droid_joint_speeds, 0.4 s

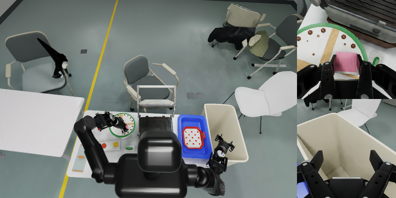R joints -2 -16 105 62 40 -6 11, 374 -610 151, 72 -54 -44, -60 -80 -1, 87. L joints -101 34 46 -83 -87 14 23, 389 212 182, 16 -33 -93, -90 -44 0, 42. Camera -135 25 1423, 55 2 -84, 7 -100 2

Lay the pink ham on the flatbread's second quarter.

[0.00, 0.00, 0.00, 0.00, 0.00, 0.00, 0.00, 0.00, 0.07, -0.06, -0.01, 0.08, -0.01, -0.02, -0.01, 1.00]
